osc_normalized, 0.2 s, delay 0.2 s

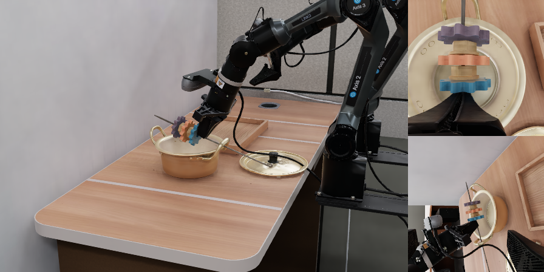R 271 -38 222, 53 72 -45, -13 -46 -88, 99. L 314 164 99, 45 -5 -89, -13 -99 0, 3. Camera -157 1268 484, 37 -87 -31, -92 -39 0

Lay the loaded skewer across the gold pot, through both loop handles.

[0.000, 0.000, 0.000, 0.000, 0.000, 0.000, -1.00, -0.032, 0.007, -0.021, 0.002, 0.092, 0.007, 1.00]
